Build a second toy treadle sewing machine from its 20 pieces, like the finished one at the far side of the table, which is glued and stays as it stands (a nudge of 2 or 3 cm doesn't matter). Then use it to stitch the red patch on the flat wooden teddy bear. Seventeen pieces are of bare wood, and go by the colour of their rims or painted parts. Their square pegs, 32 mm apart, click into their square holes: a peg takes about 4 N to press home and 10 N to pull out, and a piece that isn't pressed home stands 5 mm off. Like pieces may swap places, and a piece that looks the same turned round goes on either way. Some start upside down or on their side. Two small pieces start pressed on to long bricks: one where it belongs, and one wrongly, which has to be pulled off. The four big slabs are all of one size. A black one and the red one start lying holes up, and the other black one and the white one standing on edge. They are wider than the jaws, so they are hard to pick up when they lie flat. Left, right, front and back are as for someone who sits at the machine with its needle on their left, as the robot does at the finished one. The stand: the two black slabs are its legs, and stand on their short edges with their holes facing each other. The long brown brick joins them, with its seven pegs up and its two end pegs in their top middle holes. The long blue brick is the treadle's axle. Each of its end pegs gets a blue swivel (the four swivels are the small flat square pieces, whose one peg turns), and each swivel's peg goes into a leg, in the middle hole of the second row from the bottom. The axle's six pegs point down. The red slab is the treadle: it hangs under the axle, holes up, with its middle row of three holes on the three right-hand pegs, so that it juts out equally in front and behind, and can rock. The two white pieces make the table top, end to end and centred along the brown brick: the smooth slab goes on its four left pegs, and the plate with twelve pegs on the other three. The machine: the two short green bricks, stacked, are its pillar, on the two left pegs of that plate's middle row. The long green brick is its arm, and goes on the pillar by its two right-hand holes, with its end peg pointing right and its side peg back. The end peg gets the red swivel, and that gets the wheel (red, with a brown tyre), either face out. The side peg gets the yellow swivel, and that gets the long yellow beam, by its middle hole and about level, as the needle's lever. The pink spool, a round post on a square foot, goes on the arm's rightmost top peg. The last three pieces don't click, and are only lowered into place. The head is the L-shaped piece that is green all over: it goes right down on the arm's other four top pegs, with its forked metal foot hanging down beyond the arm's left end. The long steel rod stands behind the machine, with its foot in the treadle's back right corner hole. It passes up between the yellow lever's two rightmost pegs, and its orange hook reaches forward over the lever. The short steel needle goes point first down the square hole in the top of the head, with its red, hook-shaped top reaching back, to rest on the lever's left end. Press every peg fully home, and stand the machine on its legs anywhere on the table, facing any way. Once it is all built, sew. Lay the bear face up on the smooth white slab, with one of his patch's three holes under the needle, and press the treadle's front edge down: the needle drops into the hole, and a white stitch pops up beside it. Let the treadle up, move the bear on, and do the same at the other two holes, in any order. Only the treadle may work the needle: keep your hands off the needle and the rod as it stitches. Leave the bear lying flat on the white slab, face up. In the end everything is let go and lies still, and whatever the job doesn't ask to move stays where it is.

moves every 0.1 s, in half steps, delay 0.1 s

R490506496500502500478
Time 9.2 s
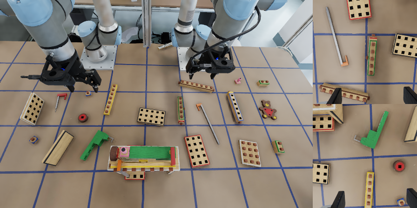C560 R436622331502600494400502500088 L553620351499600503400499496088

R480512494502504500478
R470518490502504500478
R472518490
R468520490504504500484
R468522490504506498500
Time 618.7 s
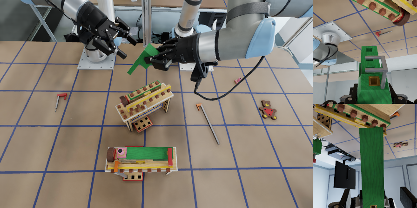C560 R485588351580549465540501592073 L497586347421550534460499408040

R518512492
R518512492
R516510492
R514510494
R512510494
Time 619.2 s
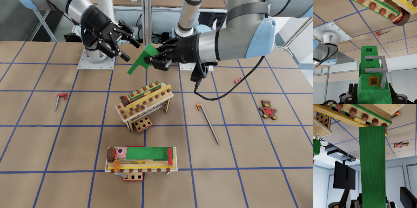C560 R487589350580549465540501592073 L497586347421550534460499408040

R510508494
R510508496
R508508496
R508506496
R508506496
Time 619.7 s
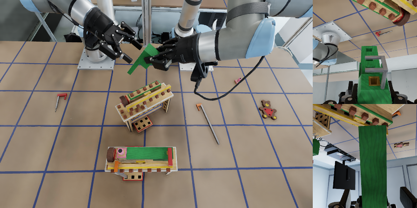C560 R489590350580549465540501592073 L497586347421550534460499408040

R508506496
R508506496
R506506496
R506506496
R506506496
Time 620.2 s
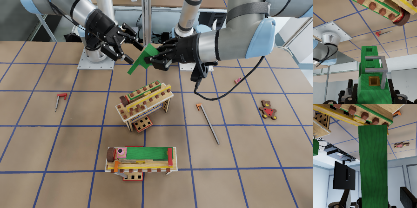C560 R490591349580549465539501592073 L497586347421550534460499408040

R506506496
R506506496
R508506496
R506504498
R504504498
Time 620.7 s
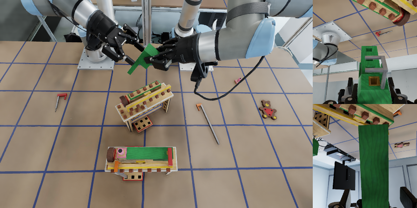C560 R491592349580549465539501592073 L497586347421550534460499408040

R502502498
R502502498500500502460
R502502498500500502460
R500502498500500502460
R500500500
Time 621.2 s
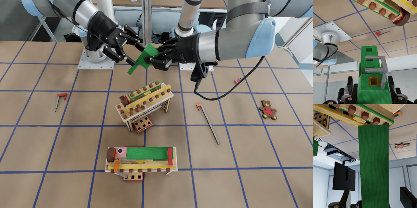C560 R491592348580550465540501592066 L497586347421550534460499408040

R500500500500500500460
R500500500500500500460
R500498500500500500461
R500498500500500500460
R500498500500500500460
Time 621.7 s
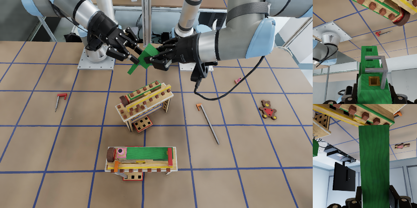C560 R491592348579550465540501592040 L497586347421550534460499408040

hold
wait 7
L500500500500502500514
L500500500500502500514
L500500500502500500514
L500502500502500500514
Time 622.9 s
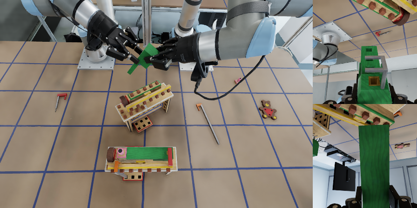C560 R491592348579550465540501592040 L497586347421550535460499409041

L500502500502500500512
hold
hold
hold
hold
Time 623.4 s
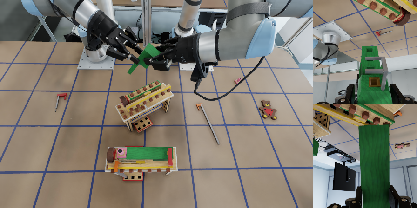C560 R491592348579550465539501592040 L497586347421550535459500409054

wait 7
L510494496
L518488492
L528482488
L530482486
L534484484498502498500
L538486484
L542488482494504498500
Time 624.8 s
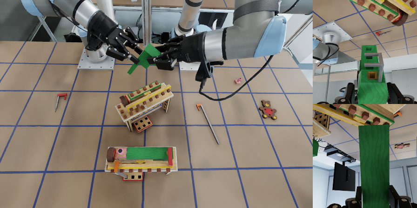C560 R491592348579550465540501592040 L501583345421550535459499409054

L544488482494504498500
L546490480492504498500
L544490480492504496500
R502504500498498502490 L544496482490504496491
R504506502498494506490 L546500482488506494491
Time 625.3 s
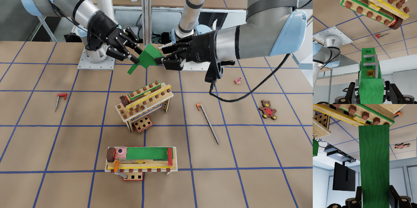C560 R491592348579550465540501592040 L507582343422552535457496410054

R506508502498492510490 L546504482486508494491
R508510502500488514490 L548508482486508494490
R508512502500488516490 L548510482484510494500
R508512502500488516490 L548510482484510494500
R506510502500490512490 L540508484486508494500
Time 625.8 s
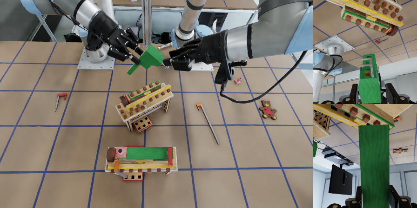C560 R492593349578555469535504594040 L514582340426558534453491412044

R506510502500490512490 L542510486486508494500
R506510500500490512490 L542510486486508494500
R508512500500488514490 L546512486486508492500
R508512500498488514490 L548512486486508492500
R508512502498488514490 L548512486484508492500
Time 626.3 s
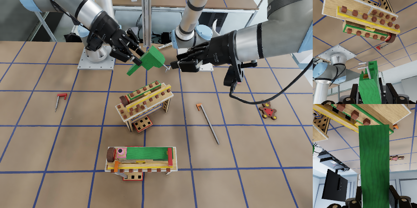C560 R493595349575560473529507595040 L521584338429563532449486415044

R508512502498488516490 L550514486484508492500
R506512502500490514490 L546512488486508494500
R506512502500490514490 L546510488486508494500
R506512502500490514490 L546510490486510492500
R508510502500488514490 L548508490486510492500
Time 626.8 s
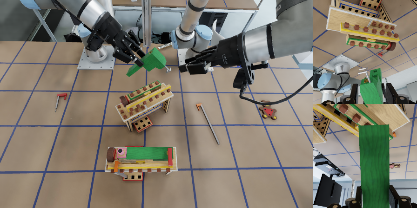C560 R494596349572565476523509597040 L527586336433567530445481419044

R508510502500488514490 L548508490486510492500
R508510500500488514490 L550510490486510492500
R508512500500488514490 L550510490486510492500
R508512500500488514490 L550510490486508492500
R508512502500488514490 L550510490486508492500
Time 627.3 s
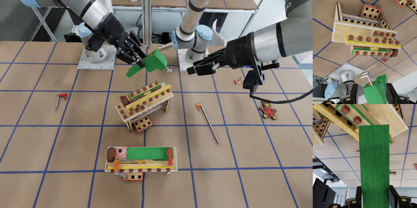C560 R495598349569570480517511598040 L534587334437572529439478424044

R506512502500490514490 L550510492486508492500
R506510502498490514490 L550508494486508492500
R506510502498490514490 L550510494486510490500
R508510502498488514490 L550510494486510490500
R508512502500488514490 L550510494486510490500
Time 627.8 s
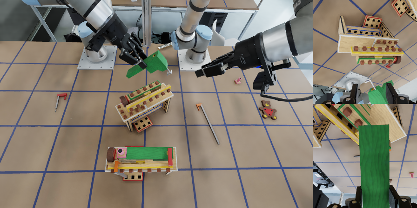C560 R496599349565574483511512599040 L541589333441576526436475428044

R508512502500488514490 L550510494488510490500
R506510500500492510490 L542506496490508492500
R506510500500492510490 L540510496490508492500
R506510500500492510490 L540514496490506492500
R506510500500490512490 L542518496490508492500
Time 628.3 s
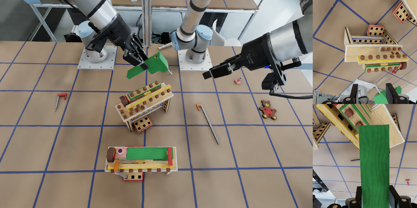C560 R497600350561578486505513599040 L548590332446581524431474433044

R506510502500490512490 L544522498490508492500
R506510502500490514490 L544522498488508492500
R506510502500490514490 L546524498488508492500
R506510502500490514490 L546524498488508490500
R506510500500490512490 L540520498490508492500
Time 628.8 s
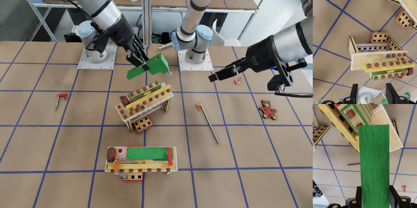C560 R498602350555583489499514599040 L554594331451584521427473438044

R506510500500490512490 L536524498490508490500
R506510500500490512490 L534530498490508490500
R506510502500490512490 L532534500490508490500
R506510502498490512490 L532538500490510490500
R506510502498490514490 L530540500490510490500
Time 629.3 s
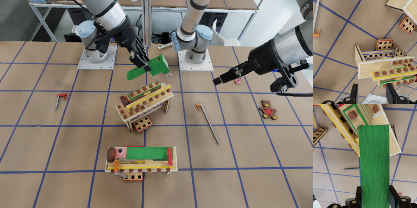C560 R498603350551586492493514599040 L560598331456588519423473442044

R508510502498490514490 L530540500490510490500
R508512502500488514490 L530540500488510490500
R506510500500490512490 L526534500490508490500
R506510500500490512490 L524536502490508490500
R506510500500490512490 L522538504490508490500
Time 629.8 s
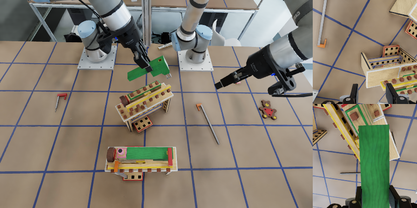C560 R499605350545589494487514598040 L564604331461591516419474448044

R506510502500490512490 L520542504490508488500
R506512502500490514490 L520544504490510488500
R506512502500488514490 L518546504490510488500
R506512502500488514490 L518546506490510488500
R506512502500488514490 L518546506490510488500
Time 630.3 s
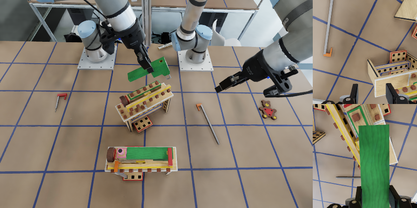C560 R500606350539592496481513597040 L567611331467594513415477453044

R508512502500488514490 L518546506490510488500
R508512502500488514490 L518546508490510486500
R508512500500488516490 L518546508490510486500
R506512500498488516490 L518546510490510486500
R506512500498488516490 L518546510490510486500
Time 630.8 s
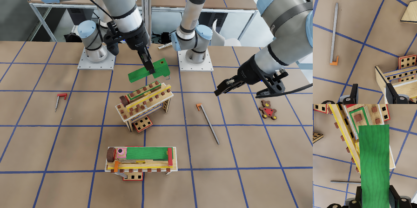C560 R501607350532595497474511596040 L569618332474596509411480459044

R506512502498488516490 L518546510492512484500
R506512502500490514490 L516538510492510486500
R506512502500490514490 L516538510492510486500
R506512502500488514490 L516538512492510486500
R506512500500488514490 L518540514492510484500
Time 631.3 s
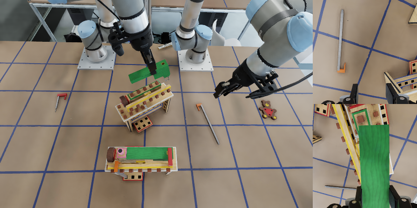C560 R502609351526597498468510594040 L572623333481598507408485464044

R506514500500488516490 L518542516492510484500
R508514500500488516490 L520542516492512482500
R508514502500488516490 L520542516492512484500
R506514502500486516490 L520542516494510484500
R506514502500486516490 L518542516494510486500
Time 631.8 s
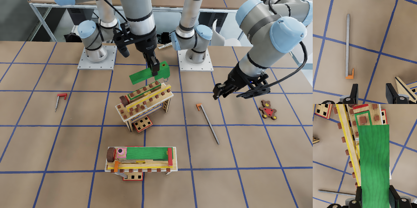C560 R503611351517598499461507592040 L575630335490599503405492471044

R506514502498486516490 L518544516494508486500
R506514502498488516490 L516544516496508488500
R506514500498488516490 L516544514496506488500
R506514500500488516490 L516544514496506488500
R504512500500490514490 L514538512496506490500
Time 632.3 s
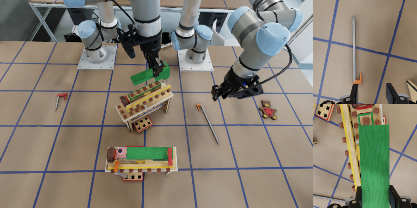C560 R503612351510599499455505589040 L577636337496600501403497474044

R504516500500490512490 L514538510498504494500
R502520500500492510490 L512540506
R502524500500494508490 L512542504
R502528502500494508490 L514546502
R504530502500494506490 L514550502
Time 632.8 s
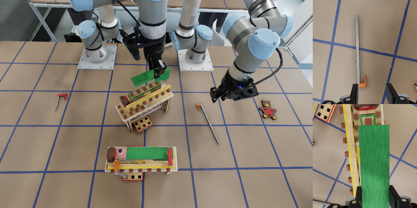C560 R504615351504600499451502587040 L579643338500600499403500476044

R504532502500494506490 L514550502
R504534500500494506490 L514550500
R502530500500496506490 L512546500
R502524500500496506490 L512546500
R502516500 L512548500
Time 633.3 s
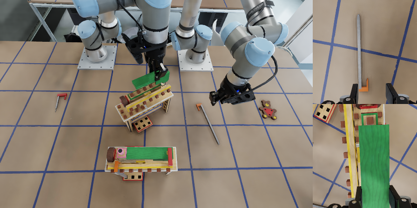C560 R504619351501600499448501586040 L581650338500600499403500476044

R502512500 L512548502
R502508502 L512550502
R500506500 L514550502
R500504500 L514552502
L514552500
